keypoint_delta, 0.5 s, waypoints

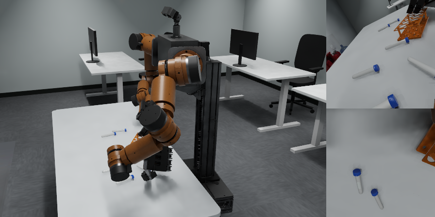R -114 814 1795, -36 93 2, 48 16 86, 71, tips -95 -70 152, -117 -141 154, -94 -163 152, -37 -90 43, -19 -109 35. L -59 837 1374, -51 63 58, 67 -14 73, 42, tips -95 77 146, -98 119 151, -74 136 148, -37 91 42, -19 109 35. Base. Head 0 60. Camera 886, 0 34 94, 100 0 0

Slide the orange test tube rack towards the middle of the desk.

R500507500502500504498498496m499499500l500500500 L498503504497501496503500502t499500500i500500499m500500500r500500500l500500499 B500500500
